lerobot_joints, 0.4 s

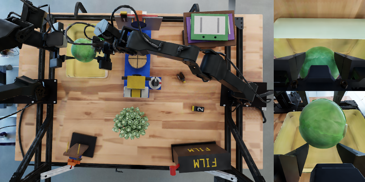R joints -19 149 130 -22 -14 -12, 182 189 83, 1 76 -64, 100 -2 -1, 57. L joints 68 73 42 -46 29 64, 183 295 86, -1 -51 -86, 100 0 -2, 60. Camera -14 -5 737, 3 2 -100, 2 -100 -2
{"right_j1.pos": -19.0, "right_j2.pos": 148.7, "right_j3.pos": 129.6, "right_j4.pos": -22.2, "right_j5.pos": -13.8, "right_j6.pos": -11.6, "right_grip.pos": 72, "left_j1.pos": 67.9, "left_j2.pos": 73.0, "left_j3.pos": 41.6, "left_j4.pos": -45.9, "left_j5.pos": 29.1, "left_j6.pos": 64.4, "left_grip.pos": 75}

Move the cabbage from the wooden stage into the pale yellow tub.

{"right_j1.pos": -18.8, "right_j2.pos": 149.4, "right_j3.pos": 130.1, "right_j4.pos": -21.6, "right_j5.pos": -13.5, "right_j6.pos": -11.7, "right_grip.pos": 70, "left_j1.pos": 67.1, "left_j2.pos": 73.8, "left_j3.pos": 40.4, "left_j4.pos": -43.9, "left_j5.pos": 29.0, "left_j6.pos": 64.2, "left_grip.pos": 73}
